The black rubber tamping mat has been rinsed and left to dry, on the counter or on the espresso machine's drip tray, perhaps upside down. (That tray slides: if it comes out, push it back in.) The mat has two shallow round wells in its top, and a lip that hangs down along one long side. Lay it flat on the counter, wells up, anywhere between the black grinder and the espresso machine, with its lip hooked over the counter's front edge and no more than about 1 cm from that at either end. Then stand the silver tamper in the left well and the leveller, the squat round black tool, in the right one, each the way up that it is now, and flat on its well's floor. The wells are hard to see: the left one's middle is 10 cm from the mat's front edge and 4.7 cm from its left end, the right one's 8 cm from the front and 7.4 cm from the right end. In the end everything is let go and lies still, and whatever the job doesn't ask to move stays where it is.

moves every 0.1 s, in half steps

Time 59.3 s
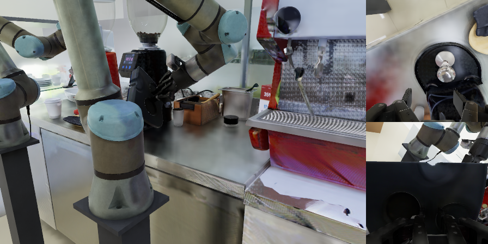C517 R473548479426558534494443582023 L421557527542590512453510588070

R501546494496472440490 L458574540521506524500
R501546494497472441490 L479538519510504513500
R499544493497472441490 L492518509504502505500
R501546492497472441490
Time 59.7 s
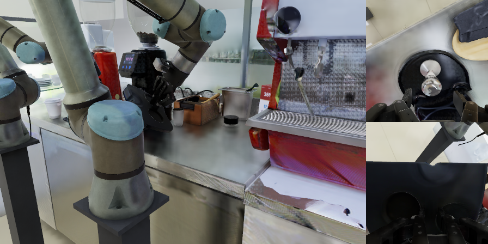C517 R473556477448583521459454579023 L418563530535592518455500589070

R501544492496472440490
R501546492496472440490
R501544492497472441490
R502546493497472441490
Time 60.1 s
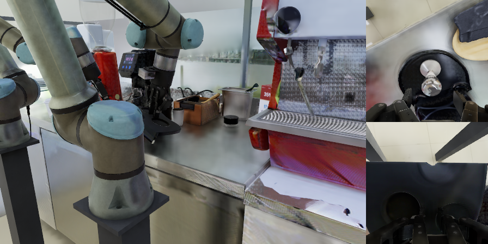C517 R474565476480597512432477570023 L417563530536592518455500589070

R502544493497472441490
R501536494496478452490
R501528494497482464490
R499514498499490483490
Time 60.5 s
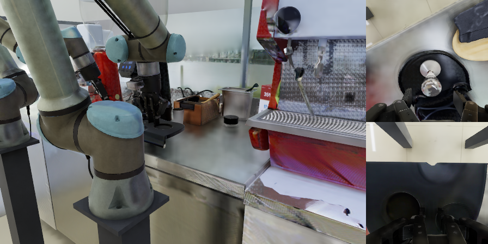C517 R474571475507599509420500560023 L417564530536592518455500589070

R499506498499496493490
hold
hold
hold
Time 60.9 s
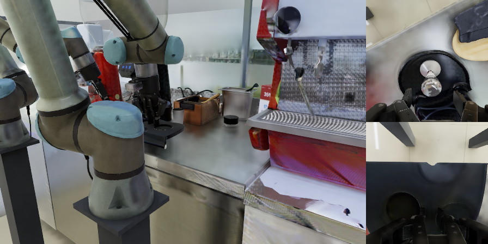C517 R474571474508599509419501559023 L417564530535592518455500589070

hold
R501512504 L511524507
R501522504 L521548514
R502544503 L525562516
R501554502 L523556513
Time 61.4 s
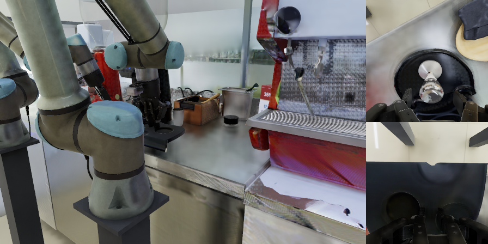C517 R474576475508599509419501559023 L421572533535592518455500589070

R501564502 L512532506
R502562503 L505514503
R503552500
R503540500
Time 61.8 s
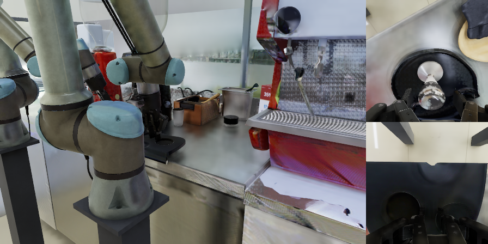C517 R475586476508599509419501559023 L422575533535592518455500589070

R502520499
R500510500
hold
hold
hold
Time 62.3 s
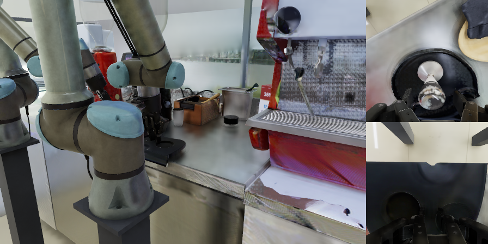C517 R475588476508599509419501559023 L422575533535592518455500589070

L500498500500500500460
L500498500500500500460
L500498500500500500460
L500498500500500500460
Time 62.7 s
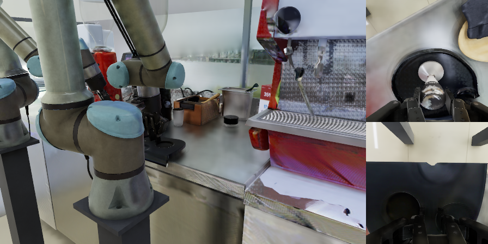C517 R475588476508599509419501559023 L422574533535592518455500589043

L500500500500500500460
L500500500500500500460
L502500499500500500460
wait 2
R501502502
R502504503
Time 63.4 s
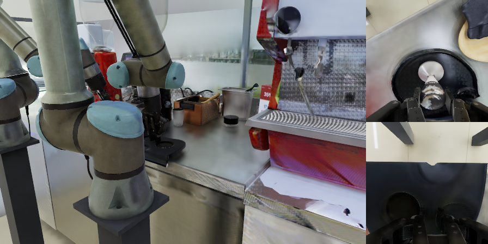C517 R475588476508599509419501559023 L422574533535592518455500589043

R502504503
R502504503
R502502503
R502504503
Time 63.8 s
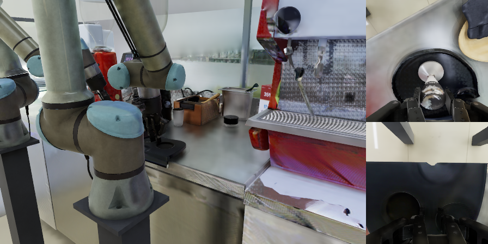C517 R475589476508599509419501559023 L422574533535592518455500589043

R502502503
R504502505
R504500505
R505498506
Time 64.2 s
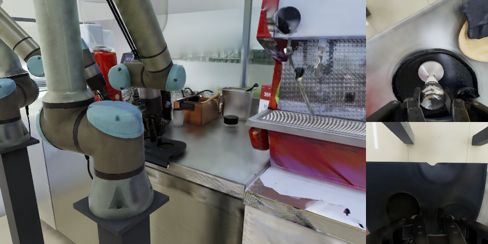C517 R476590477508599509419501559023 L422574533535592518455500589043

R502498506
R503498508
R502500506
R504498505
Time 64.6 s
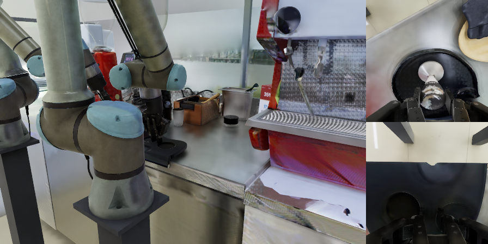C517 R476590477508599509419501559023 L422574533535592518455500589043

R504498505
R504498505
R502498506
R504500505
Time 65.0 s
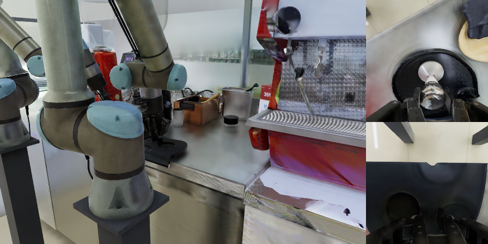C517 R477590478508599509419501559023 L422574533535592518455500589043

R504498505
R504498505
R503498508
R502498506
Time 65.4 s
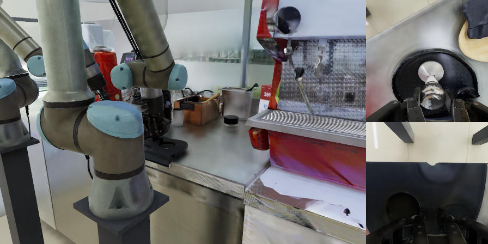C517 R477590478508599509419501559023 L422574533535592518455500589043

R500500500
R500500500
R499500498
hold
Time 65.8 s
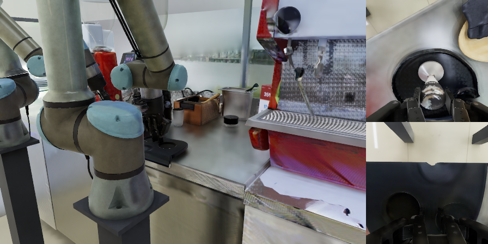C517 R477590478508599509419501559023 L422574533535592518455500589043

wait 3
R500500500
R500504500
R500506500
R500508500
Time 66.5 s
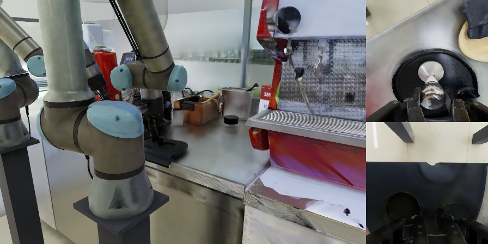C517 R477590478508599509419501559023 L422574533535592518455500589043

R500504500498500501521
R500502500498500501521
R500500500498500501521
R500500500500500500513
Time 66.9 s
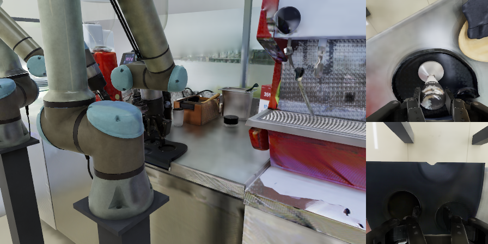C517 R477591478508599509419501559043 L422574533535592518455500589043

R500474500 L500472500
R500448500 L500444500
R528416513500506500500 L533424471500504500490
R554408527498510501500 L567430443500508500490
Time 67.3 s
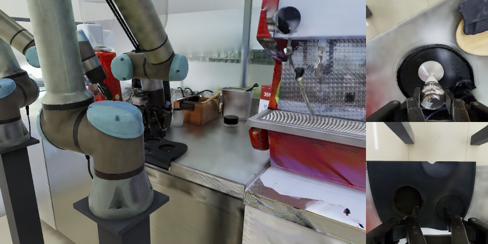C517 R479581479508599508420501561044 L425565530535592517456500590043

R597436546500520503500 L601456411500514500490
R616474554498524504500 L607480403500514500490
R631504560498528504500 L611500398500516500490
R630504563497528505500 L614496399500516497490
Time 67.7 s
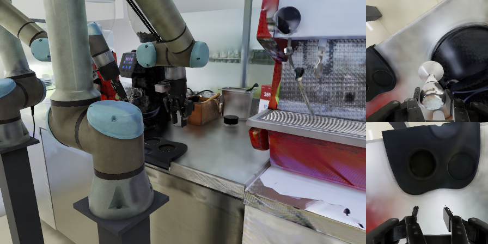C517 R500575489507600506430500572044 L444561513536592514465500593043

R627504568497528505500 L613496401502516499490
R625504572497528505500 L614494399500516500490
R618504580498528504516 L609504402500516500490
R615504585498528504516 L606514405500518500490
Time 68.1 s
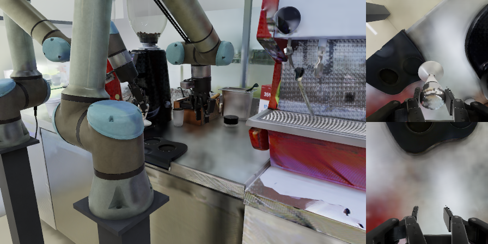C517 R523576503505600504444500583050 L464561495538592510474500597043

R606504597498528504527 L577538432500512500490
R602504601497528505514 L548554457
R595504609497528505522 L515562486
R590504612497528505511 L505552493
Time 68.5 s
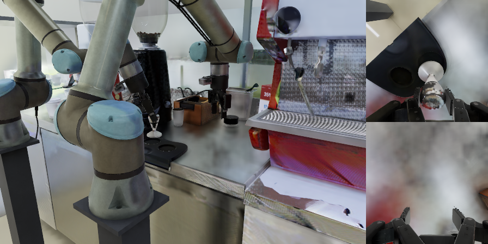C517 R542576522503600501460500591077 L473570487538592509478500598043

R586504616498528504515 L498530501
R581504617498528504505 L498512501
R567502595498524504505
R551504575498518504500
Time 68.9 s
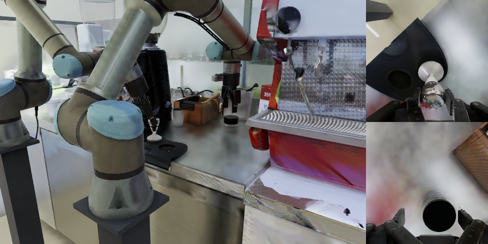C517 R556576541500600500475500597087 L473573487538592509478500598043

R524504537500508503500
R510504515
hold
hold
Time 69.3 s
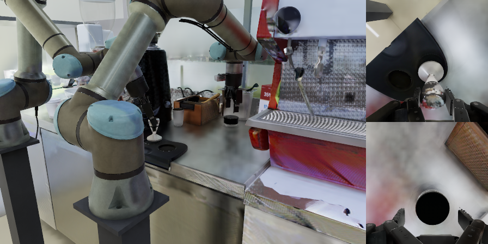C517 R558577545500600500477500597087 L473573487538592509478500598043

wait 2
R501526504 L494506499
R503554510 L490510497
R502574509 L492514496
R500574503 L496512495
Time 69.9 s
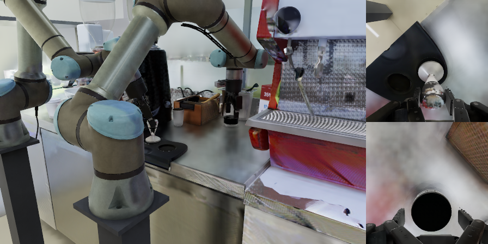C517 R559585546500600500477500597087 L471574487538592509478500598043

R497546500 L499512498
R497522500 L499512498
R498504501 L500508500
R497504500 L500506500
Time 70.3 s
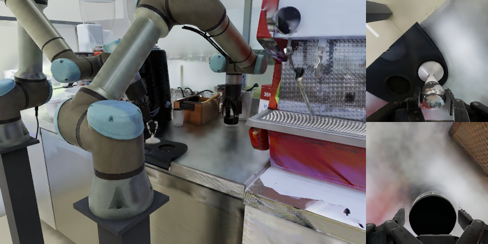C517 R559589546500600500477500597087 L471576487538592509478500598043

R498504501
hold
hold
R500500500500500500460 L500502500500500500522
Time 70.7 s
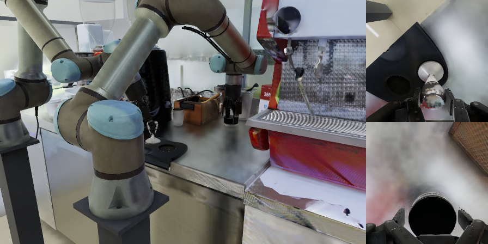C517 R559590546500600500477500597086 L471576487538592509478500598043

R500500500500500500460 L500502500500500500522
R500500500500500500460 L500502500500500500522
R500500500500500500460 L499502498500500500515
R500500500500500500460
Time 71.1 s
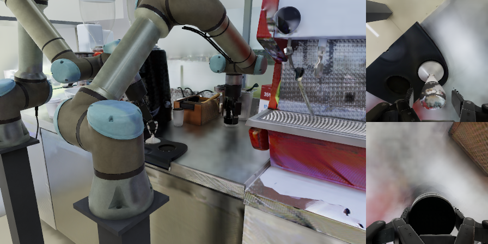C517 R559590546500600500477500597071 L471576487538592509478500598065

R500500500500500500460
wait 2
R499474498 L497480500
R499446498 L494464499
R467432465500504500490 L485432504
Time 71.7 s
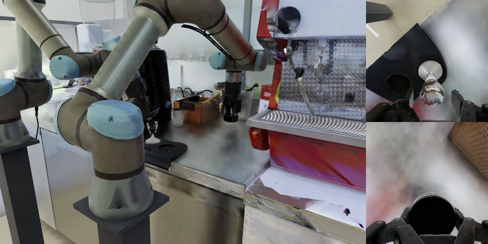C517 R558585545499600500478500597071 L470573487538592509478500598065

R437438432500508500490 L478416507
R406462403500510500490 L448422531
R405474401502510499490 L421442552
R402484397502508499490 L400464570
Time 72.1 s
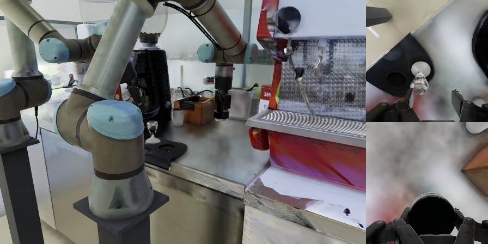C517 R544579531499600499483500598071 L462561492538592509478500598065

R402484397502510499490 L400466570
R403484398500510500490 L400470570
R403486398500510500490 L400468570
R403486398500508500490 L419474558
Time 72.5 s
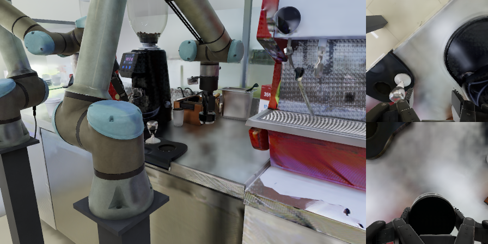C517 R524576509499600499489501599071 L442555506538592509478500598065

R402486397502510499490 L437480546
R402486397502510499490 L469490522
R402486397502510499490 L485496510
R402488397500510500490
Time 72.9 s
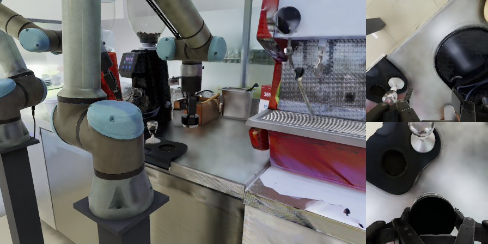C517 R506574490499600500495500600071 L436553510539592509478500598065

R402488397500510500490
R405498401500510500490
R409506406502510499490
R435532434502506499490
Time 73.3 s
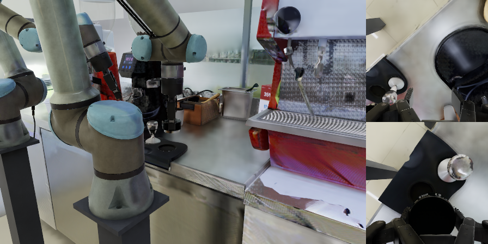C517 R489574473499600500502500600071 L436553510539592509478500598065

R461552460
R487558487
R495550494
R500526500
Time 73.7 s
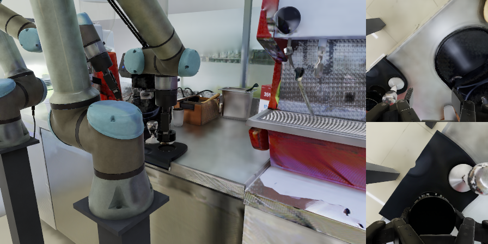C517 R486584470499600500502500600071 L436553510539592509478500598065

R499512498
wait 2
R500504500
R500510500
R500514500
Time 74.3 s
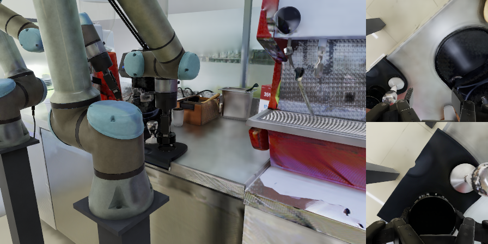C517 R486585469500600500502500600071 L436553510539592509478500598065

R499514498
R500512500
R500510500
R500506500
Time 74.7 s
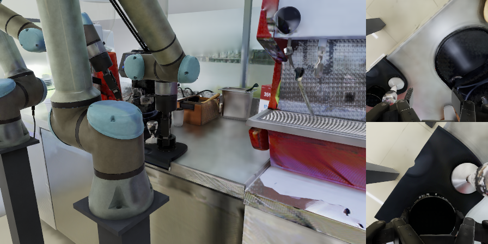C517 R486587469500600500502500600071 L436553510539592509478500598065

hold
hold
hold
hold
R500502500500500500517
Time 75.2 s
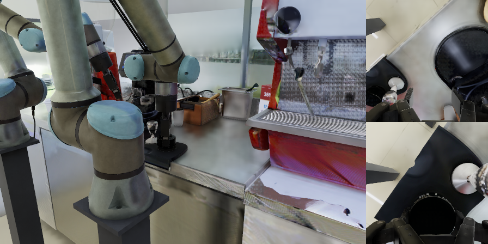C517 R486587469500600500502500600071 L436553510539592509478500598065

R500502500500500500517
R500502500500500500517
R500500500500500500512
R500450500
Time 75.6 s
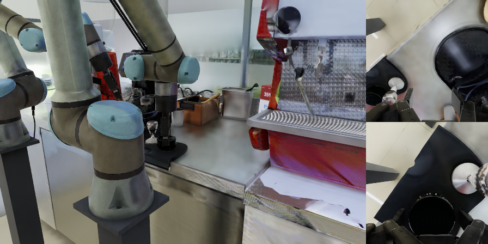C517 R486587469499600500502500600087 L436553510539592509478500598065

R500400500
R502358503
R501362502
R501412502
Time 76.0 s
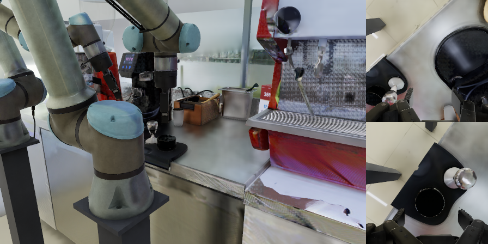C517 R486565469500600500502500600087 L436553510539592509478500598065

R501462502
hold
hold
hold
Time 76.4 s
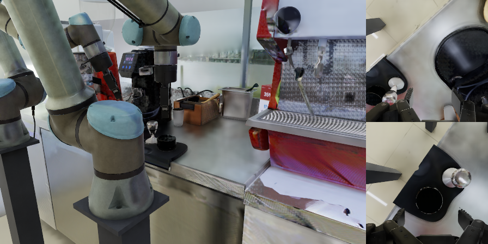C517 R486563469500600500502500600087 L436553510539592509478500598065

hold
hold
hold
hold
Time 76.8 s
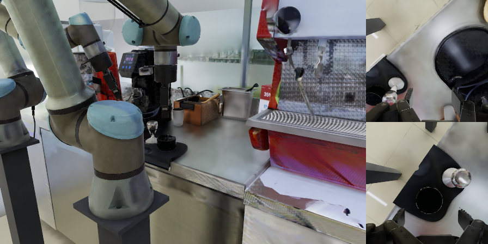C517 R486563469500600500502500600087 L436553510539592509478500598065

hold
hold
hold
hold
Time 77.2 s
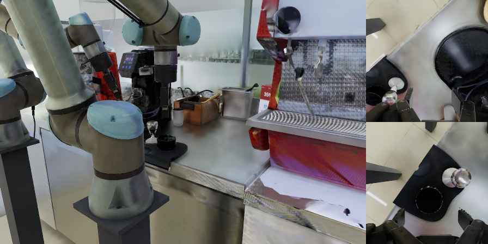C517 R486563469500600500502500600087 L436553510539592509478500598065

done
